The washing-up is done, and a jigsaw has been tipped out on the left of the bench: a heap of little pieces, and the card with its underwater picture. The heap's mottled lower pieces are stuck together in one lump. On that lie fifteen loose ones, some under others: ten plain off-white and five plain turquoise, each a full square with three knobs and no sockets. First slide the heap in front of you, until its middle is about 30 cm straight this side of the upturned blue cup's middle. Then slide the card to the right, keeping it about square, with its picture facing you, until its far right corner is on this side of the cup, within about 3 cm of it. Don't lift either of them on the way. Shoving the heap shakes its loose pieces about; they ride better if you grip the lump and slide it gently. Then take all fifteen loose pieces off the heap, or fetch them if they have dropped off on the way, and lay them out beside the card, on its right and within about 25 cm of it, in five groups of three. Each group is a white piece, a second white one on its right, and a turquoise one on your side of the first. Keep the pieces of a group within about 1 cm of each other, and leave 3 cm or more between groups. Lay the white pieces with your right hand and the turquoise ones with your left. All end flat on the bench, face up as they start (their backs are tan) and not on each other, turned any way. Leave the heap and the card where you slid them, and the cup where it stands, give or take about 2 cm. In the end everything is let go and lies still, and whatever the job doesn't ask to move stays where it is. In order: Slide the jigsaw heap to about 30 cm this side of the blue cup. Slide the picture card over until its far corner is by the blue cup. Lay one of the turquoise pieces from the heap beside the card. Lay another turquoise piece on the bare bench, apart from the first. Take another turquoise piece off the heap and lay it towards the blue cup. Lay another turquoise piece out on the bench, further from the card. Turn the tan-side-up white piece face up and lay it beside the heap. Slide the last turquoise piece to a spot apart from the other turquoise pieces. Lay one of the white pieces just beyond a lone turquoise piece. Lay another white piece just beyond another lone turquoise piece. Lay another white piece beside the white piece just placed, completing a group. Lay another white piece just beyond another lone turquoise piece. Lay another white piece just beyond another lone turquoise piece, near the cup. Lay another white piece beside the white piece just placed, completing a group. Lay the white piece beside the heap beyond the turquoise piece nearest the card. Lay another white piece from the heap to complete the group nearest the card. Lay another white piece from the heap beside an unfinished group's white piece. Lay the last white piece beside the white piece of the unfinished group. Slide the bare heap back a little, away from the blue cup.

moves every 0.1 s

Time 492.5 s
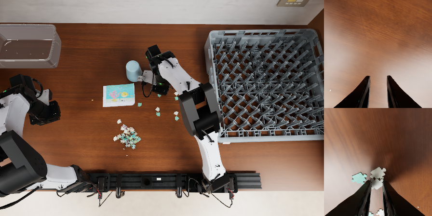C572 R502721340500600499530501595018 L395708302499600499593502536024

R500469514507499503500
R501475511506499502500
R502480510505499502500
R503484508504499501500
R504487506503499501500
R505490505502499500500
R505492503
R506495502501500499500
R506496502
R505496503
R505497503
R505497503
R505497502
R505497502
R506497503
R506497502
R505497503
R505497502
R505497502
R502485507503500501500
R499472512506500503500
R499470513506500503500
R500469513507500503500
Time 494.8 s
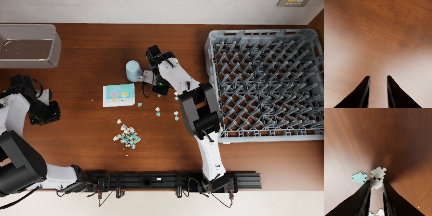C572 R502721340500600498530501595018 L395708302499600499593502536024

R499469514507499503500
R498469513507499503500
R498475511506499503500
R499480509505499502500
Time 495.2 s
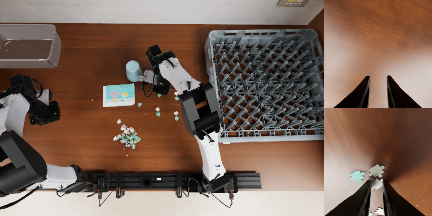C572 R503721340501600498530501595018 L395708302499600499593502536024

R499483507504499502500
R500486506503500502500
R501489504502500501500
R502491503
R502494502501500500500
R503495501
R502495502
R502496502
R502496502
R502496502
R502496502
R502496502
R502496502
R502496502
R502496502
R502496502
R501495503501500501506
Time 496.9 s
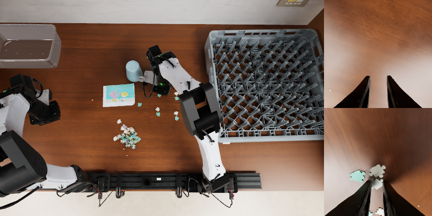C572 R503721340501600498530501595018 L395708302499600499593502536024

R501493504502500501506
R499483508503500502505
R497474511504500503500
R494471509505499503500
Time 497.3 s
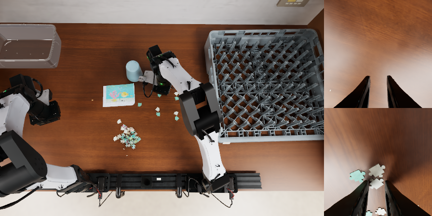C572 R503721340501600498530501595024 L395708302499600499593502536024

R490468508505499503500
R480469497505499503500
R468468490505499503500
R469470490505499503500
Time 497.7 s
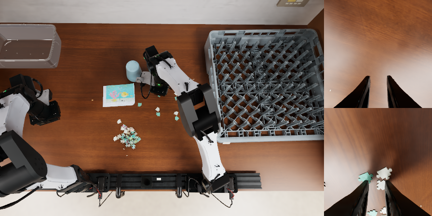C572 R501720338502600497529502596024 L395708302499600499593502536024

R466469486505500504500
R465468485506502504500
R467468485506502504500
R464469480505502504500
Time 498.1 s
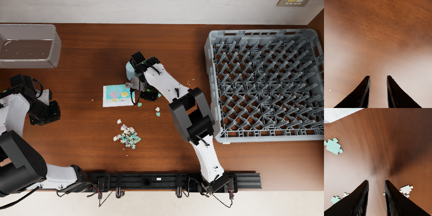C572 R489718331502600498526502596024 L395708302499600499593502536024

R464471477504502503500
R468472480504503503500
R465471480504502504500
R463470480504503504500
